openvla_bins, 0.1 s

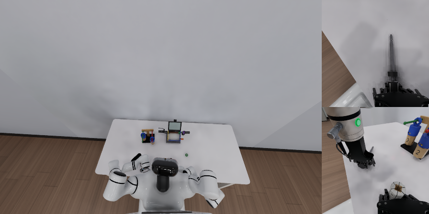R 0 530 1164, -62 17 77, 48 -69 54, 30. L -152 565 1167, -13 53 84, 67 -58 47, 26. Camera 1281, 0 -63 -78

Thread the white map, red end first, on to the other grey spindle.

128 128 128 128 128 128 0 128 123 121 128 130 128 0
